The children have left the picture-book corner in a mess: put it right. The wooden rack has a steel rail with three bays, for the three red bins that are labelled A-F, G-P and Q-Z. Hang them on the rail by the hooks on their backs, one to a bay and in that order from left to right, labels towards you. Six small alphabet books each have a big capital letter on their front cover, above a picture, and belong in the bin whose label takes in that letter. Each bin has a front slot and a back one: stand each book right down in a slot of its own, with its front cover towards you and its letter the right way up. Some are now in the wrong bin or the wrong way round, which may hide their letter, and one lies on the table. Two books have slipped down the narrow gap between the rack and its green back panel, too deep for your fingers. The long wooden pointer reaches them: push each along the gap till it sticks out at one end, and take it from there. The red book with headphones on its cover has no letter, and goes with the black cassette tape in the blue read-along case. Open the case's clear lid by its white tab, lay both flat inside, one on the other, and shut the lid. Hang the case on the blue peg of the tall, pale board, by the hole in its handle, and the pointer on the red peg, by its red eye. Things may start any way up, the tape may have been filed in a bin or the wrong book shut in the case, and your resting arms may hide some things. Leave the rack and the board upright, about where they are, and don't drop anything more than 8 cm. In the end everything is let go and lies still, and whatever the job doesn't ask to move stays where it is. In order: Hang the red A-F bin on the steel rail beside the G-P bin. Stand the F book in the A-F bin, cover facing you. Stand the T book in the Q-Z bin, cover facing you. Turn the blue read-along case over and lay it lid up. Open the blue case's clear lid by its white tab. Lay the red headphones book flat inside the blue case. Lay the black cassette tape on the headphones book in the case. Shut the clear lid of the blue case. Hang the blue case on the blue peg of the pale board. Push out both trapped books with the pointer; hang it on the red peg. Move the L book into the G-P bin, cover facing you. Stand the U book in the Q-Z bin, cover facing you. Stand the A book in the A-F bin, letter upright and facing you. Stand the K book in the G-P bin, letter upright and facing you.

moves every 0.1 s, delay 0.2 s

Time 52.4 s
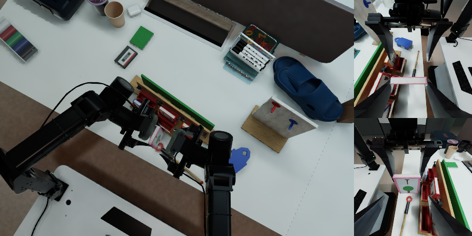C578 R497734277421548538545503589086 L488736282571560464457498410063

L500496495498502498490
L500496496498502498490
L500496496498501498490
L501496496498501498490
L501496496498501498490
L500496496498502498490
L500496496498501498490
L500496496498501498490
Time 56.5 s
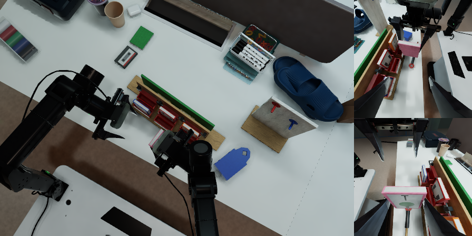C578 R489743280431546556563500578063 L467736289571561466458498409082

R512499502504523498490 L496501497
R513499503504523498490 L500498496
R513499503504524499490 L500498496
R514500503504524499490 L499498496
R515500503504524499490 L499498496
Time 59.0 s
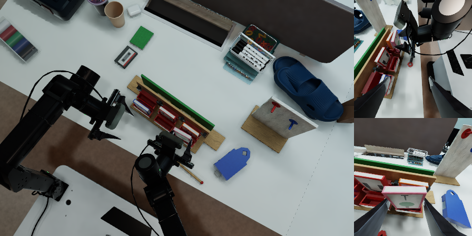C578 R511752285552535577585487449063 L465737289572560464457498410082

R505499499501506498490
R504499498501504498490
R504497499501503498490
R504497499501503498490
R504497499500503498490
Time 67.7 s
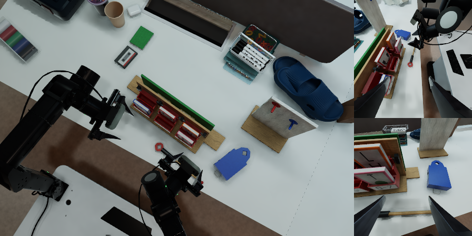C578 R520764263554555564575503434087 L465737289572560464457498410082

R533509490490504508500
R535509495489503508500
R535508498489503508500
R533506504490502508500
R531508507490502508500
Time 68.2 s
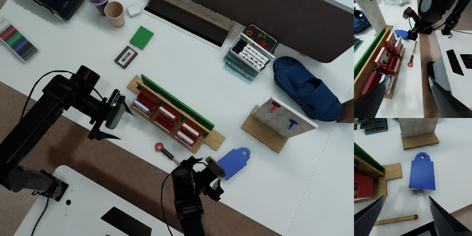C578 R538768259548573548567504426087 L465737289572560464457498410082

R528507507491502506500
R517504504493501504500
R514503503494500503500
R513503504495500503500
R514503504495501503500
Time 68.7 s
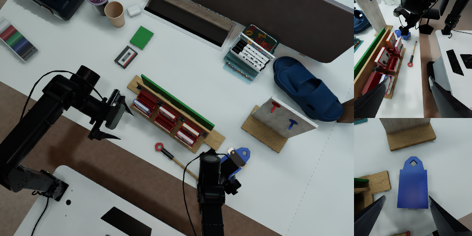C578 R549771262541583537563503423087 L465737289572560464457498410082

R511502503495501502500
R509501502496500501500
R508501501496500501500
R505500500
R505500499497500501500
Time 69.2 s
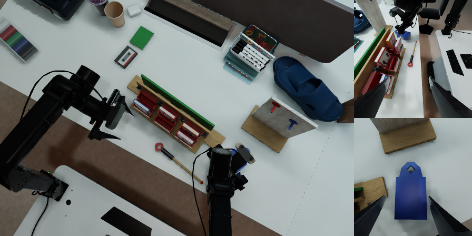C578 R554773265539586533561502421087 L465737289572560464457498410082

R506500499497500501500
R508500499497500501500
R506500499
R502500499
hold
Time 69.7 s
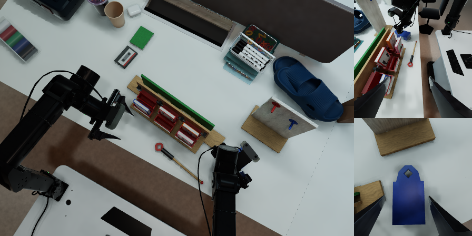C578 R557773265537588530560502420087 L465737289572560464457498410082

R500498498
R500498498
R500499498
R500498498
R500498499
R500498499
R500498498
R500499498
R500499498
R500499498
R500499498
R500498498
R500499498
R500499498
R500499498
R500499498
R500498498
R501499498
R501499499
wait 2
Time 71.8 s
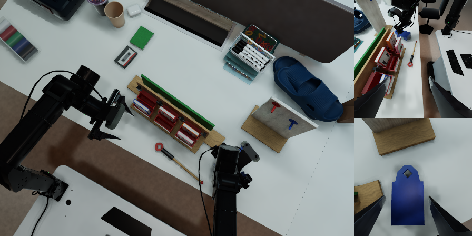C578 R557774265536589529561501421087 L465737289572560464457498410082

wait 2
R504508503
R508517506
R510522508
R510521507
R507516506
R504512505
R501507504500499501474
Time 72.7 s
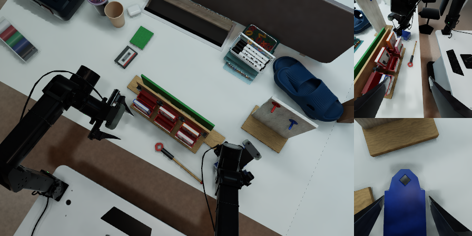C578 R562781267538588528561500420087 L465737289572560464457498410082

R500504502500499501474
R500502501500499501484
R500502501500500501488
R499502501500500501488
R499502501500500501488
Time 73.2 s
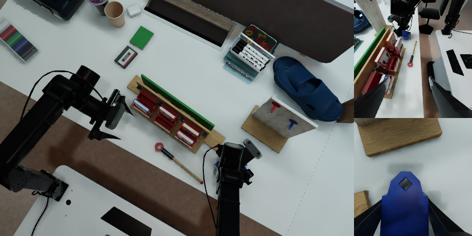C578 R562782268537588528561500421074 L465737289572560464457498410082

R499502501
R499502501
R499492501
R499482500
R500479500
R500479500
R500487500
R500493500
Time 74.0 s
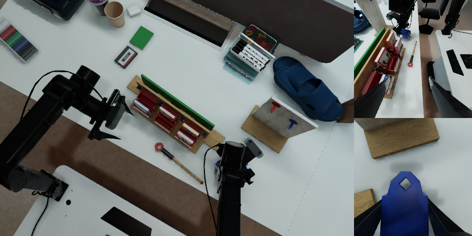C578 R562777268536589528562500421074 L465737289572560464457498410082

R500496501
R500496502
R500496502
R500496502
R500496502
R500496502
R500496501
R500496501
R500497501
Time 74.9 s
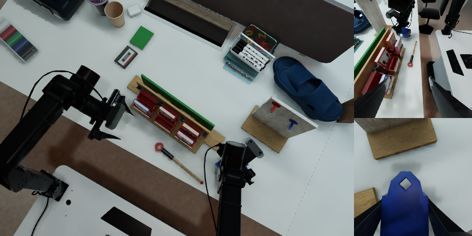C578 R562776268536589527562499421074 L465737289572560464457498410082

R500498501
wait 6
R497496501504500502490 L503500498496498499500
R493491502507500504490 L505499496492496499500
R487485504512499508490 L509497494487494497500
R483482505515499510490 L513496492483493496500
